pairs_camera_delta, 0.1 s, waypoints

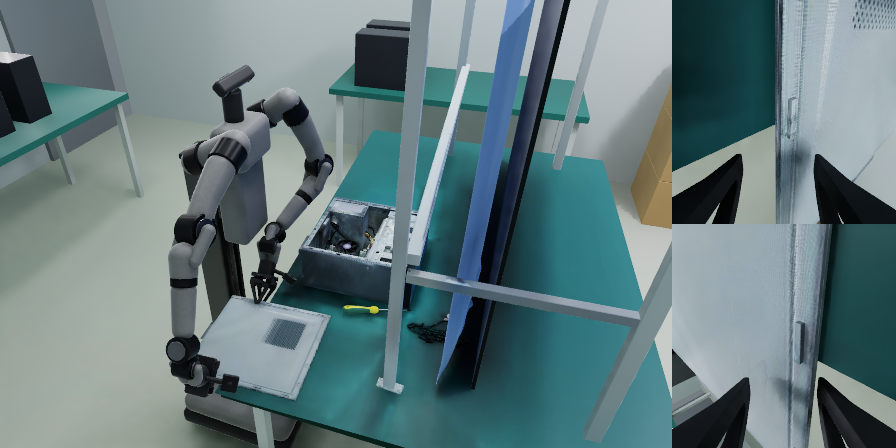R -346 423 1408, 18 22 96, -21 96 -18, 42. L -255 258 1663, -19 97 -17, -19 -21 -96, 44. Camera 1153, 0 -83 -56

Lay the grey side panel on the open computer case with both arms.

R: position x=+1 y=+3 z=+1 rotation rx=-1.0 ry=-0.3 rz=-0.7 grip=-20 | L: position x=-2 y=+3 z=-4 rotation rx=-0.6 ry=-0.2 rz=+0.2 grip=-16
